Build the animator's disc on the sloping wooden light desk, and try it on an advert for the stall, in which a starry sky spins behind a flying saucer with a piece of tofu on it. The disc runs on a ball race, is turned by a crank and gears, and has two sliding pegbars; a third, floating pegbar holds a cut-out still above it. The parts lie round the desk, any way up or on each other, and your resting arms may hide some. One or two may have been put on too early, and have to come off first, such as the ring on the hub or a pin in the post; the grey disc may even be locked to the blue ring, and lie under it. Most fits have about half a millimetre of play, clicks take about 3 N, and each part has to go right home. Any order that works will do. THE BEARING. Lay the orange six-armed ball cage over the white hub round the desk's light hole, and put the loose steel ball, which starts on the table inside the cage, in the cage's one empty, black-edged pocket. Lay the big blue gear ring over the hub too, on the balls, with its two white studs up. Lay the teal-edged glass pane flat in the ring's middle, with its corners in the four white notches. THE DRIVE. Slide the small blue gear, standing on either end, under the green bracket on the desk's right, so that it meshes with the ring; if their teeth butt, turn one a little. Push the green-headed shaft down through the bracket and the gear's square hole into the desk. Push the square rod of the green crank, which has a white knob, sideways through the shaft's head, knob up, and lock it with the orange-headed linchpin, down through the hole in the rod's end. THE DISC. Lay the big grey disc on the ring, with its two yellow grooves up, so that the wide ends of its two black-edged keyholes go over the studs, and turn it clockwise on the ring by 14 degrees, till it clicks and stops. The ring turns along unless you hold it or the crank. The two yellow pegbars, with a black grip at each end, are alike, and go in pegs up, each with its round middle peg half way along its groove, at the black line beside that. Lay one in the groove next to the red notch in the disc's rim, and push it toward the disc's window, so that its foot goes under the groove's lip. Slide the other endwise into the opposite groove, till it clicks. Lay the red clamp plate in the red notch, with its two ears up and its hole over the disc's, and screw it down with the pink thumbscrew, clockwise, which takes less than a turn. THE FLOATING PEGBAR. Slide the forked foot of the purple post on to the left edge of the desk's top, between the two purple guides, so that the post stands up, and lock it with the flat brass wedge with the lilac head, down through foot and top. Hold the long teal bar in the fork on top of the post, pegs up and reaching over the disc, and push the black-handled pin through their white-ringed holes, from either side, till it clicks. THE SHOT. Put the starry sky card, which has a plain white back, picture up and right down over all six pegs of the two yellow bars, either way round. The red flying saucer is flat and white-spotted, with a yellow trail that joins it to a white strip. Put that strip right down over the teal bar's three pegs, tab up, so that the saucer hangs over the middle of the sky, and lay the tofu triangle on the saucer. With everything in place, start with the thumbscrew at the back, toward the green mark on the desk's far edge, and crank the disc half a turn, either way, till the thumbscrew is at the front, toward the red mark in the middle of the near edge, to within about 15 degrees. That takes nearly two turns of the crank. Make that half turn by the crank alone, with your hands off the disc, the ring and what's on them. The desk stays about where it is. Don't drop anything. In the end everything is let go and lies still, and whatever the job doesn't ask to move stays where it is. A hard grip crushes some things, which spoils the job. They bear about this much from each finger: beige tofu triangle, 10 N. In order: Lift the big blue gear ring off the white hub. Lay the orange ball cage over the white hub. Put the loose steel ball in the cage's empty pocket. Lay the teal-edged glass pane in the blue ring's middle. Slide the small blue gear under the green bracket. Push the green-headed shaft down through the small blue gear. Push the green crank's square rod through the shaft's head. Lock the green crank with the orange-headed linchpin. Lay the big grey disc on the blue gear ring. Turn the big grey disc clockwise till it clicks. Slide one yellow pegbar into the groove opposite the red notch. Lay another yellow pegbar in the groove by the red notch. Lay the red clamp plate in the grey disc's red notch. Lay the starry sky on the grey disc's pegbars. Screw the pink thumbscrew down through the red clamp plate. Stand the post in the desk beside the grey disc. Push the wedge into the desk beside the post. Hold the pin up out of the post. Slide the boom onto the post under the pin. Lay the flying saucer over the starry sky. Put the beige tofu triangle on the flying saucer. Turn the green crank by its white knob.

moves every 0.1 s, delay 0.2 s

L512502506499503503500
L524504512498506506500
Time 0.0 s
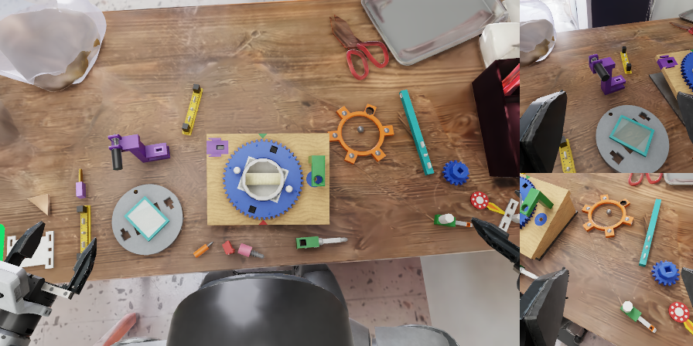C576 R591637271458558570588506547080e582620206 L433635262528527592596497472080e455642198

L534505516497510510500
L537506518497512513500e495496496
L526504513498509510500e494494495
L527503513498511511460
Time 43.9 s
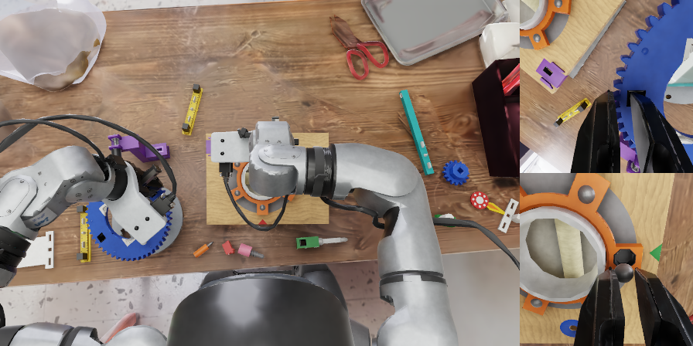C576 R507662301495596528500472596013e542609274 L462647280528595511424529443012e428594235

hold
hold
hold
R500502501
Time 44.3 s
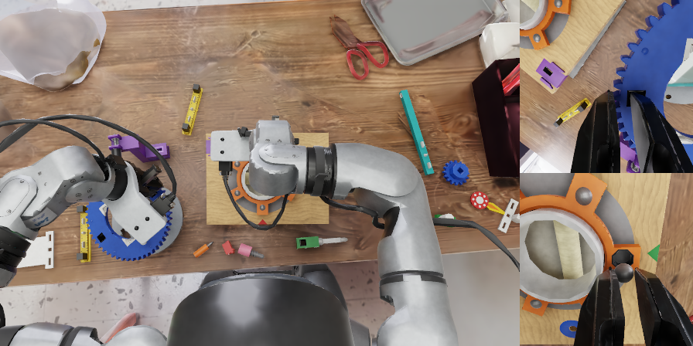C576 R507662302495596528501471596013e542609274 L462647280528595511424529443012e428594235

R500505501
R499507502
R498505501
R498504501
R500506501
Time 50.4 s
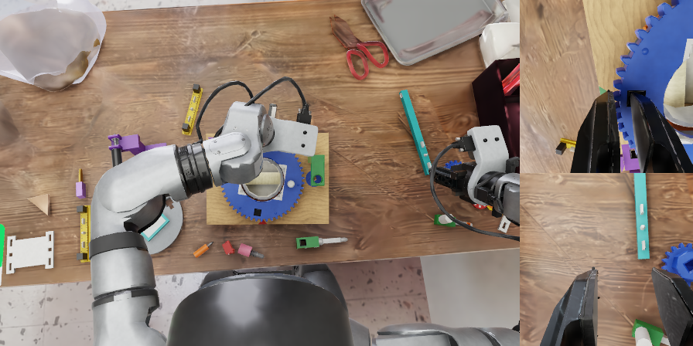C576 R589662290488586549599509508037e589609229 L507659305517596522484524404012e464608270

R530507499504511493500
R526507498503509494500
R522507498502508495500
R519509499501506495500
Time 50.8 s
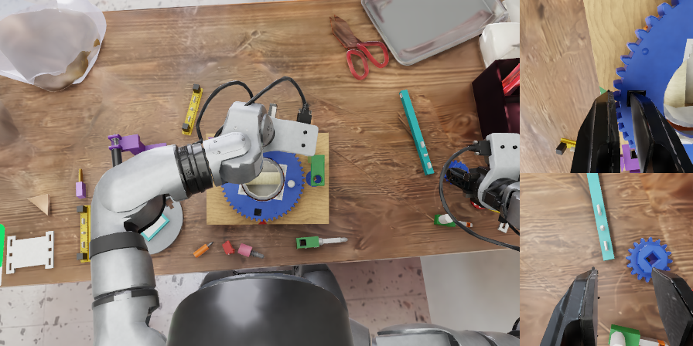C576 R597665290499584554600503497037e588612227 L507659305517596522484524404012e464608270

R517510498501505496500
R513508497500504497500
R509508497500503498500
R506508498
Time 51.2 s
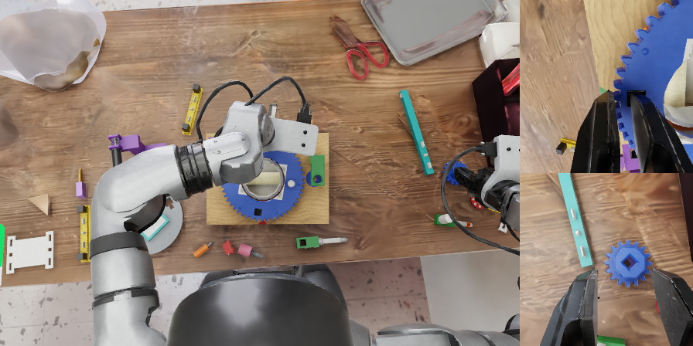C576 R601667291505583556600500491037e588614227 L507659305517596522484524404012e464608270

R506508498
R506508498
R505508497
R504508497
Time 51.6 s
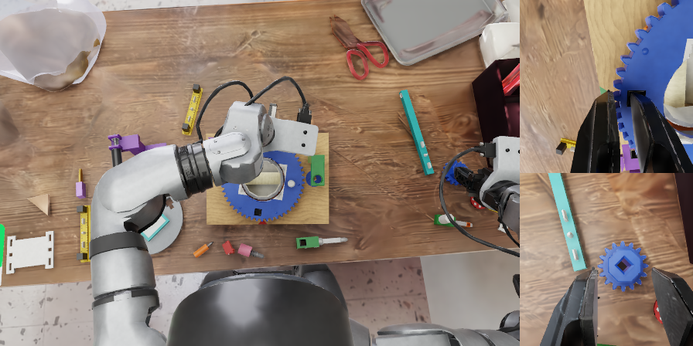C576 R602670292507582556599499490037e587616228 L507659305517596522484524404012e464608270

R504507497
R504505497
R504503496
R504502496
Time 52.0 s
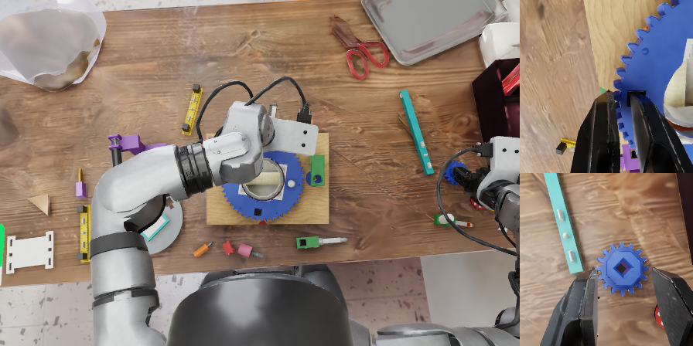C576 R602671293507582556599499490037e587617228 L507659305517596522484524404012e464608270

R503501496
R503501496
R503501496
R502500498
R502499500
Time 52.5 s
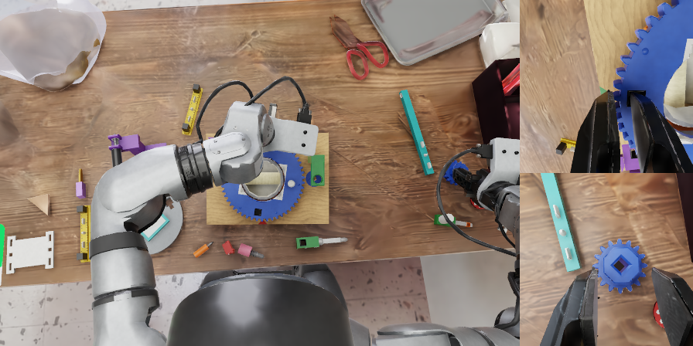C576 R603672292507583555599498490037e587617228 L507659305517596522484524404012e464608270

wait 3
L500502501501501500490
L500504501
L500505501502501501490
L499505501
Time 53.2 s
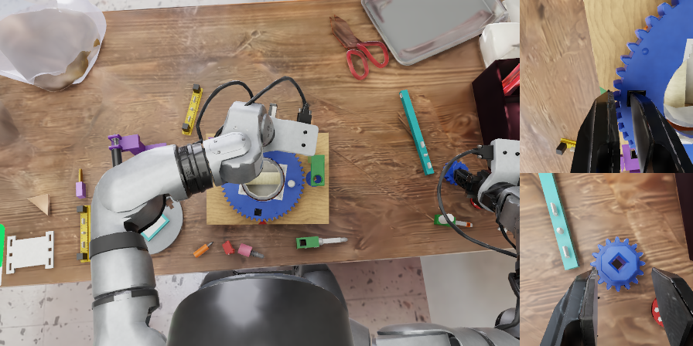C576 R603672291508583555599498489037e587617228 L508659305518596522484525405012e464608270

L499504500
L499504500
L498503500
L498503500
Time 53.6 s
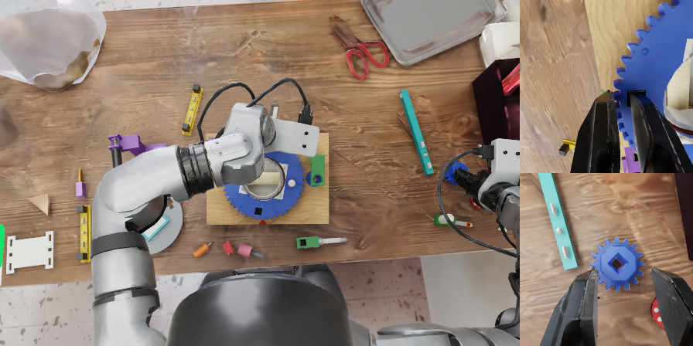C576 R603672291508583555599498489037e587616228 L508659305517596523483526405012e465609270

L499502500
hold
hold
hold
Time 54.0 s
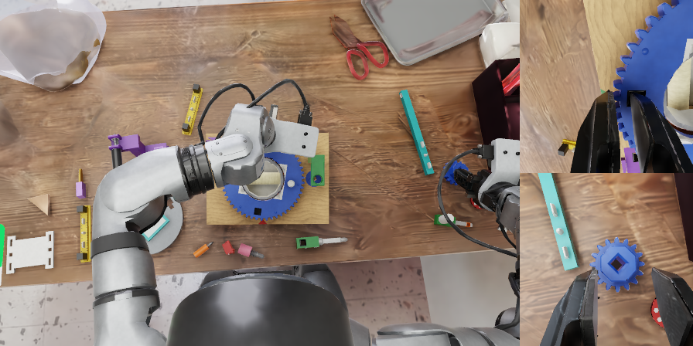C576 R603672291508583555599498489037e587616228 L508660305517596523483526405012e465609270

hold
L500502500
L500503501
L500504501
L500504501
L501503500
L500503501
L500502501
